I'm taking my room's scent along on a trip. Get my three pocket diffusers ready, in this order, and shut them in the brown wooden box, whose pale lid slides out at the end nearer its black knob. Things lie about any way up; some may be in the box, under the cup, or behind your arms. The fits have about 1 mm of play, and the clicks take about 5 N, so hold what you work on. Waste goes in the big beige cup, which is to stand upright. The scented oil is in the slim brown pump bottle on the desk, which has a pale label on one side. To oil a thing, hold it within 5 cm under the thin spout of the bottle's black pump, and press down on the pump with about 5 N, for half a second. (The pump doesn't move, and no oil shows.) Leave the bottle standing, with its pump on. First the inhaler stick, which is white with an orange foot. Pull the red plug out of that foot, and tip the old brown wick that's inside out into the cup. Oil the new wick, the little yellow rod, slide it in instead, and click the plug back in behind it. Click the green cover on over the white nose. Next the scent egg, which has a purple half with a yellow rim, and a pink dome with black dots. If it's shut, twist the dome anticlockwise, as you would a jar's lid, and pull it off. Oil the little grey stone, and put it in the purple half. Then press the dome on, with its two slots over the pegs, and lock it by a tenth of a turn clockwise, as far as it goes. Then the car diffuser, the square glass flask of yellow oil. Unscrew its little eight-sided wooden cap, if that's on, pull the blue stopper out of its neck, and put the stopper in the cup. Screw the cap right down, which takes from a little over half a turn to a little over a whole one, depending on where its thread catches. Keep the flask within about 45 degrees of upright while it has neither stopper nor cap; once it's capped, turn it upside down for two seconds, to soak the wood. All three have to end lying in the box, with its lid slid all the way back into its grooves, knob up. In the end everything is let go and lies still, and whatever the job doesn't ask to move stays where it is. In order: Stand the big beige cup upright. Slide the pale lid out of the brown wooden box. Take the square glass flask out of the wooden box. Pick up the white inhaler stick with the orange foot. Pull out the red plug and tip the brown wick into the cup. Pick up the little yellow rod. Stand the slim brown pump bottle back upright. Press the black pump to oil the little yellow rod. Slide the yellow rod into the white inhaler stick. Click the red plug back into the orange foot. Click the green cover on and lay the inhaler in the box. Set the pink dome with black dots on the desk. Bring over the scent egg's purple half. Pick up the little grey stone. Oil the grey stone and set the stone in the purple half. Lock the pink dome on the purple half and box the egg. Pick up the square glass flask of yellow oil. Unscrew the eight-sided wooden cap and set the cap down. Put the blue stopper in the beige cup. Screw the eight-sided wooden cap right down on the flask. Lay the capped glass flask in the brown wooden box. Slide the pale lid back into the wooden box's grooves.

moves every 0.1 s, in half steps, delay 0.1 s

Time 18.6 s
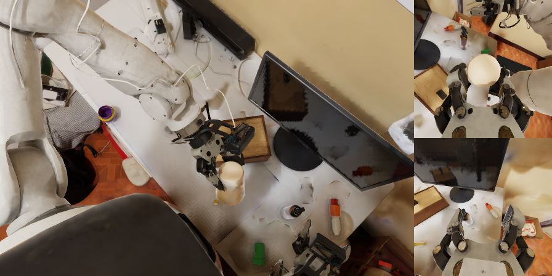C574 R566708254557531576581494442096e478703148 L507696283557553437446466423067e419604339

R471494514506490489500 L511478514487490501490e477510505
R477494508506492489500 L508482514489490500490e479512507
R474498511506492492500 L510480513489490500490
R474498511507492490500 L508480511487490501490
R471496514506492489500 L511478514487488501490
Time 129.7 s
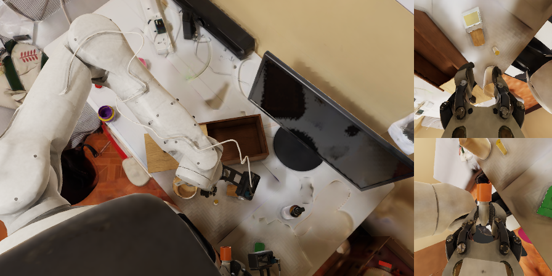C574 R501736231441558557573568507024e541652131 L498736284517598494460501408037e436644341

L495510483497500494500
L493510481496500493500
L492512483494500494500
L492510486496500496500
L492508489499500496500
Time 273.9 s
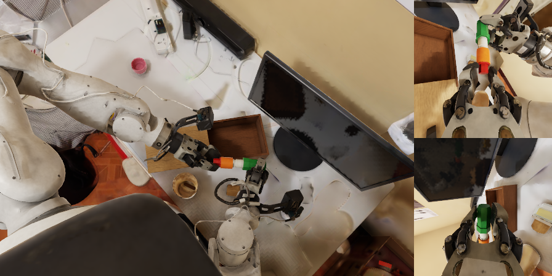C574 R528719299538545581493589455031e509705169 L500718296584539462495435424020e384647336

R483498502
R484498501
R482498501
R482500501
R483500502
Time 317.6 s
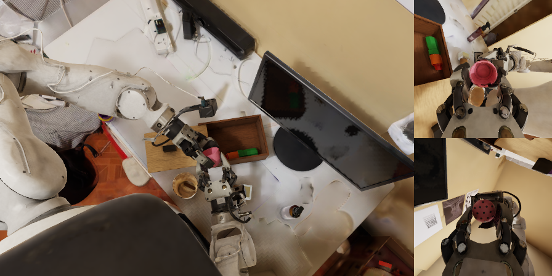C574 R494714304482506598407532481053e500706162 L498715298576532444486423438054e383651335

R500500500500500500460
hold
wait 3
L500500500500500500518
L500500500500500500518
L500500500500500500516
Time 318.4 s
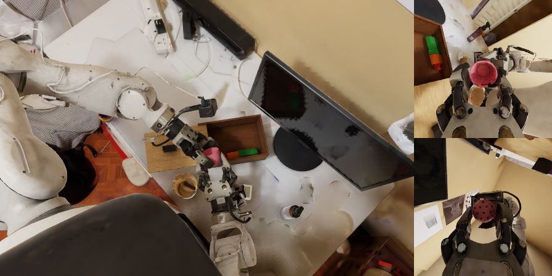C574 R494714304482506598407531481053e500706162 L498715298576532444486423438061e383651335

hold
hold
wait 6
L490496507
L481492512
L476492518
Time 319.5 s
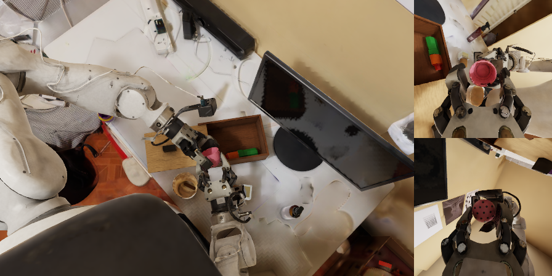C574 R494714304481506598407531481053e500706162 L497714299576532444486423438071e382651335

L476492518
L484494512
R500500500500500497490 L484494512
R500500500502498496490 L480492514
R500498500502498496490 L474492519
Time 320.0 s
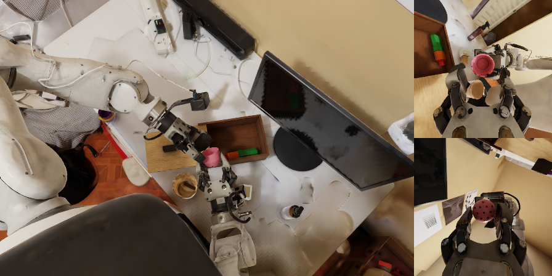C574 R494714304481506598407532480053e501706162 L492712302576532443486423438071e380646335

R500500500500498494490 L474492519
L484496512
R500500497503492489490 L493500504
R500500494505488479490 L497500503
R506500492505484470490
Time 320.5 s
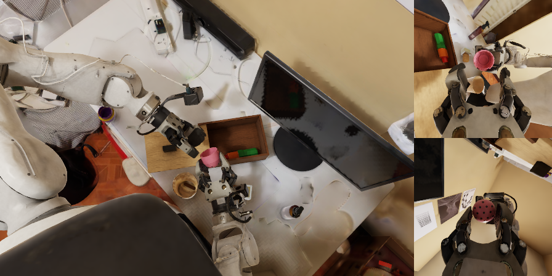C574 R494714303478506597411540477053e504706162 L488711305576532444486423438071e378642334

R502500490506482466490
R506504489506482463490
R505508487506482463490
R509510483506482463490
R509512480505480465490
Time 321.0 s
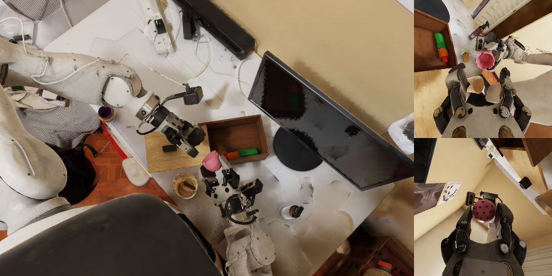C574 R494715301466509594429564469053e513703162 L488711305576532444486423438071e378642334

R510516479505482468490
R512516478506484469490e526486495
R509514483503488477490
R510514485503490480490
R509514480506486475490
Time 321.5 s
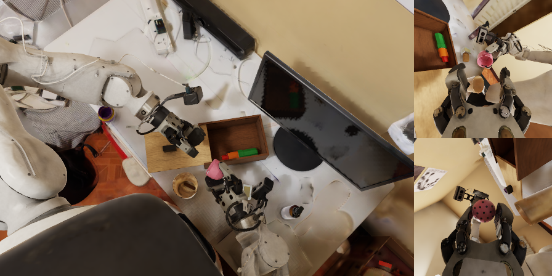C574 R496719295455515588456582464053e522698161 L488711305576532444486423438071e378642334

R507514482503488477490
R509514483503488477490
R509514480505486473490
R509514483503490477490
R509512483505490479490
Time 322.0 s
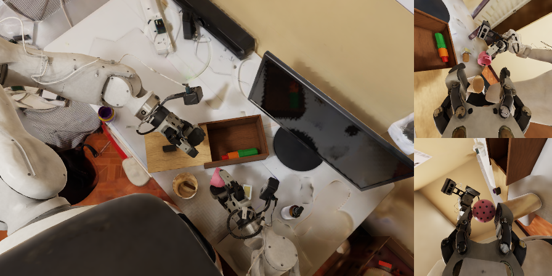C574 R498723290450522584480591463053e527694159 L488711305576532444486423438071e378642334

R508514479506486475490
R509512483503488477490
R509514483503488477490
R508514479505486473490
R507512482505488479490
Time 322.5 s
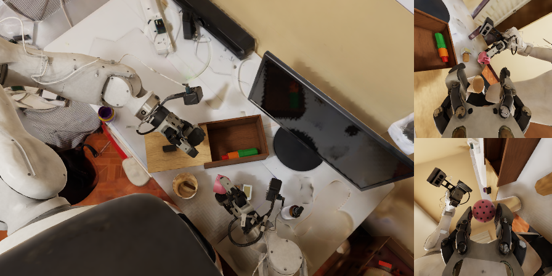C574 R500726286446530579503594466053e531691158 L488711305576532444486423438071e378642334

R506510483505488479490
R506514480505486473490
R506510483503488477490
R506510483505488479490e503494494
R506512480506484475490e503494492
